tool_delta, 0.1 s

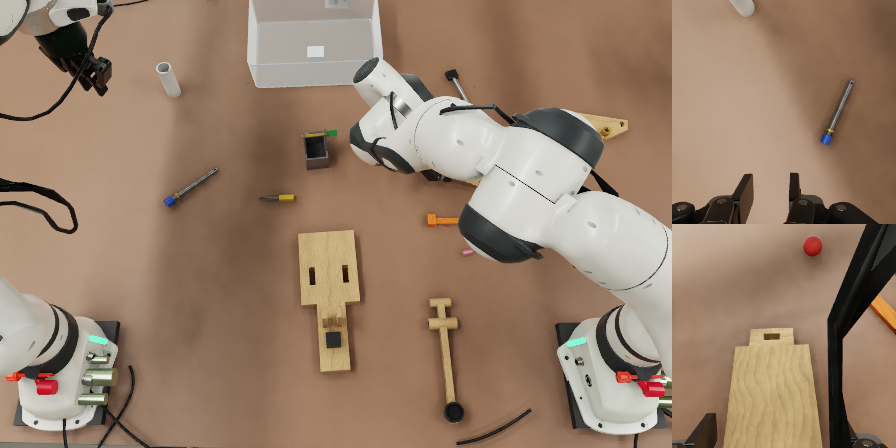R 268 1137 680, 64 75 -19, -37 9 -92, 84. L -458 822 667, 1 100 0, 91 -1 -42, 30. Camera 1154, -1 91 42, 100 1 0

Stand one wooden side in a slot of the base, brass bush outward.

R499499502502499500501 L500500500500500500499
